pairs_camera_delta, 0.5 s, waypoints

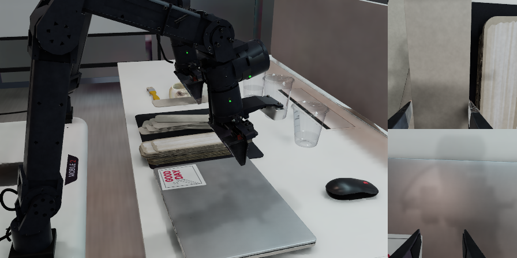R 84 49 804, 23 86 45, 30 38 -88, 41. L 4 -87 1086, 23 87 44, 29 37 -88, 56. Camera 475, 0 -92 -40

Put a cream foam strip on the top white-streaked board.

R: position x=+0 y=+0 z=+0 grip=-1 | L: position x=+0 y=+0 z=-14 rotation rx=+0.5 ry=-0.1 rz=+0.0 grip=-4
